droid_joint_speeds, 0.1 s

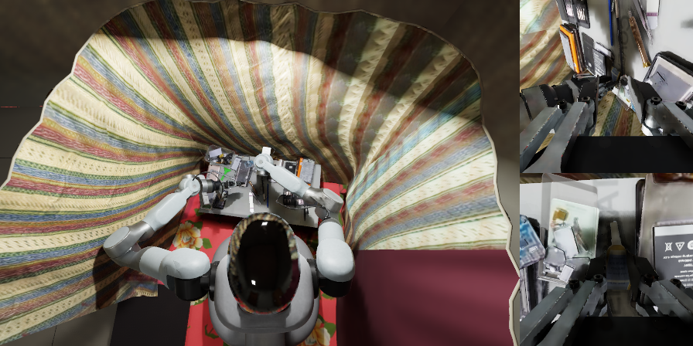R joints -15 78 -36 68 113 -27 73, 538 -30 14, 25 -5 -97, -19 -98 0, 20. L joints 31 -29 30 -94 71 -37 -8, 414 106 124, 22 -79 -58, 12 61 -79, 31. Camera 65 4 1335, 32 0 -95, -2 -100 -1

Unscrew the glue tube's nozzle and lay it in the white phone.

[0.26, -0.14, -0.33, 0.14, 0.34, 0.19, 0.03, 0.95, -0.14, 0.06, 0.21, -0.01, 1.72, 0.75, -0.96, 0.68]
